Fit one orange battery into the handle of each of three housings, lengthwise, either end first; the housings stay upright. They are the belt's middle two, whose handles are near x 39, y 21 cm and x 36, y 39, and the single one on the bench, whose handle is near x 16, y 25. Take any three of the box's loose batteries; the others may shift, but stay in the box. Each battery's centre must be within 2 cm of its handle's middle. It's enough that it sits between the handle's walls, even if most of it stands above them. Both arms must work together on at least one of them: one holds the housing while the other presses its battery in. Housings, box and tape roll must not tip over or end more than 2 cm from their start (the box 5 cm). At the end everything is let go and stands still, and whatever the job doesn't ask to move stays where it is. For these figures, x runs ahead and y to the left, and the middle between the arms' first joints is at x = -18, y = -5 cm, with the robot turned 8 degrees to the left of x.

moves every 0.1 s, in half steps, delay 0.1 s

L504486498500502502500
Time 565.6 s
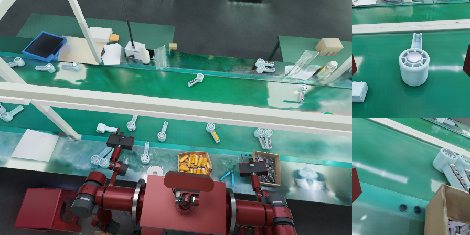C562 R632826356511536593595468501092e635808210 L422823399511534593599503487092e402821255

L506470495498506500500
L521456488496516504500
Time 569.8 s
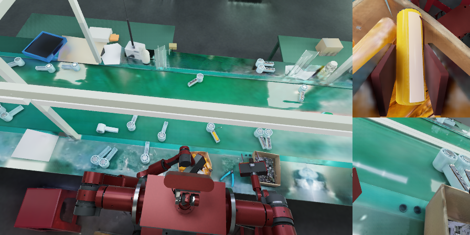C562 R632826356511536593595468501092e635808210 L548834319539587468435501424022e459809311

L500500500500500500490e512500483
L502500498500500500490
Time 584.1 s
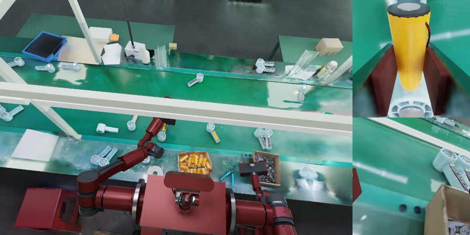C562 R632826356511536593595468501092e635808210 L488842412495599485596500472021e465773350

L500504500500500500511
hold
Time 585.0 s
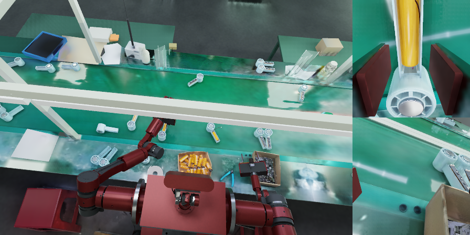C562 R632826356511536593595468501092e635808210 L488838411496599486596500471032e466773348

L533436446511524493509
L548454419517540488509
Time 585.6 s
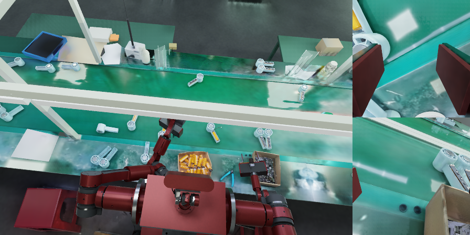C562 R632826356511536593595468501092e635808210 L502824387502600501579499439044e479788322

Re500500500 L535508432504514496500e495534452
L535506434504514496500e488534459
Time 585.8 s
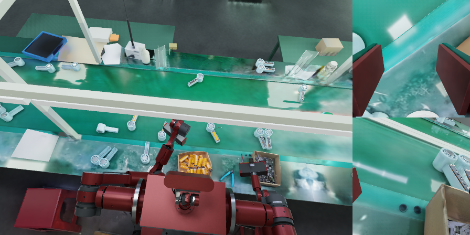C562 R632826356511536593595468501092e635808210 L508824377505600504574499433044e481792313

L553502408509524493500
L556510402508522495500
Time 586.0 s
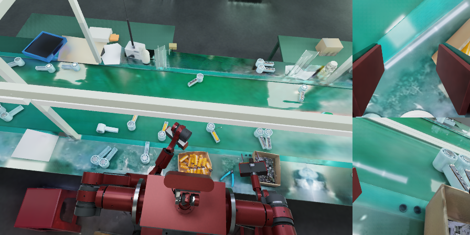C562 R632826356511536593595468501092e635808210 L514824367508599507568499426045e480797306

L549518408506516497500
L534516438504508498500
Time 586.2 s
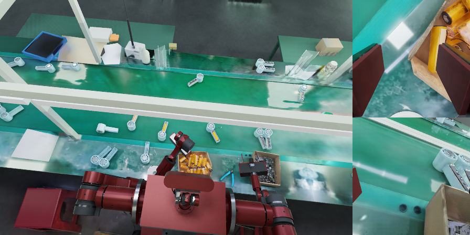C562 R632826356511536593595468501092e635808210 L519825359510599508564500423045e480799300

L518516464
L508508483
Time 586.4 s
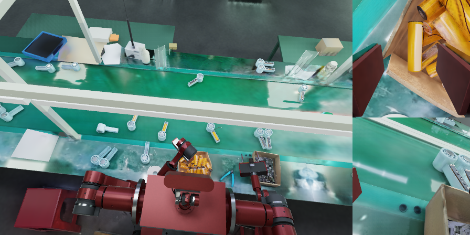C562 R632826356511536593595468501092e635808210 L522827354511599509562500421045e480800295

L502502496
Le495504507
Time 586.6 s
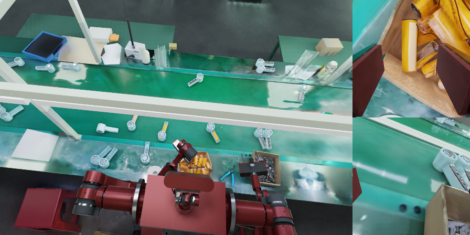C562 R632826356511536593595468501092e635808210 L522828352511599509562500421045e479801294

hold
hold
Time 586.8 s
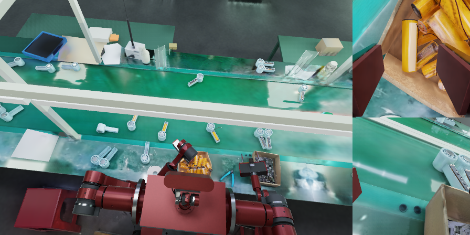C562 R632826356511536593595468501092e635808210 L522828352511599509562500422045e479801294

hold
hold
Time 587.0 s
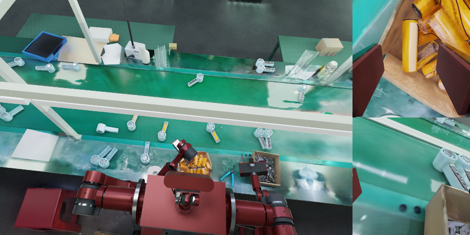C562 R632826356511536593595468501092e635808210 L522828352511599509562500422045e479801294

L498514498500502500494
L494530499500504500494
L492546499500504500491
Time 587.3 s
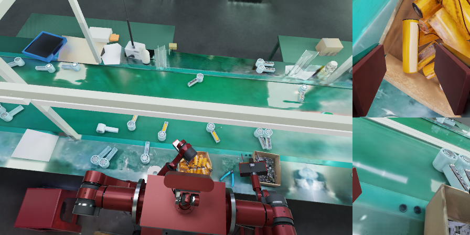C562 R632826356511536593595468501092e635808210 L522830352511599509561501421040e477803294

L494556497500502500492
L496548496
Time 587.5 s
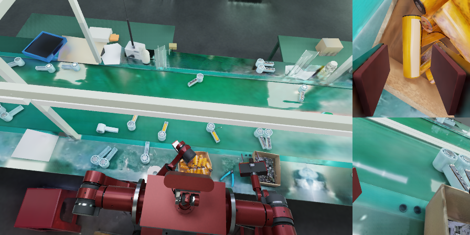C562 R632826356511536593595468501092e635808210 L522834352511599509560500420034e475804293

L498538498
L498528500
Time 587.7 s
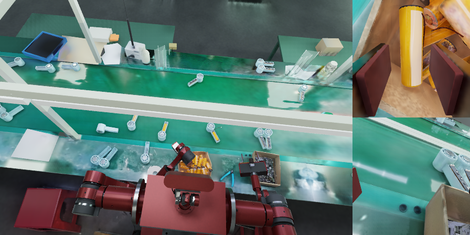C562 R632826356511536593595468501092e635808210 L521839352511599509560501420033e473806291

L498520500
L500510498500500500478
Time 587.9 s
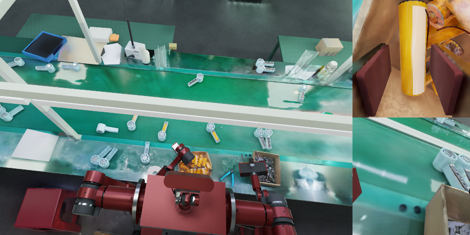C562 R632826356511536593595468501092e635808210 L521842352511599509560501420033e472807291

L502504498500500500478
L500502500500500500490
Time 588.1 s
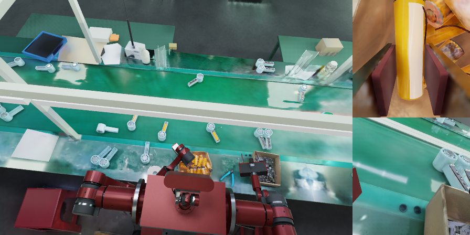C562 R632826356511536593595468501092e635808210 L521843352512599509560500420021e472807290

L500500500500500500490
L500500500500500500490
